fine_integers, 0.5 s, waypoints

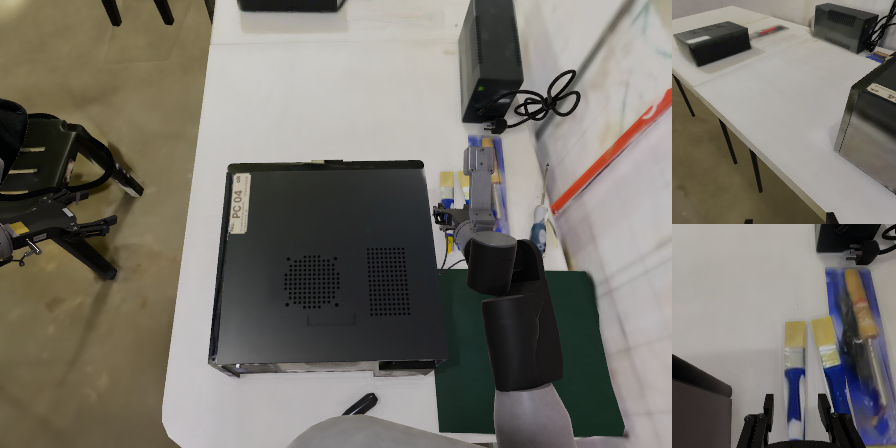R 550 -79 62, 68 10 -73, 13 -99 -1, 42. L 368 533 163, 72 -40 -56, -48 -88 0, 70. Camera 112 63 831, 42 9 -90, 21 -98 0
54958,-7863,6217,-28631,-1891,-11296,4160,36832,53338,16320,25109,-6434,13262,7040

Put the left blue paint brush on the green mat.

58004,-7512,1593,-28770,-1693,-11267,4113,36832,53337,16320,25109,-6434,13262,7040
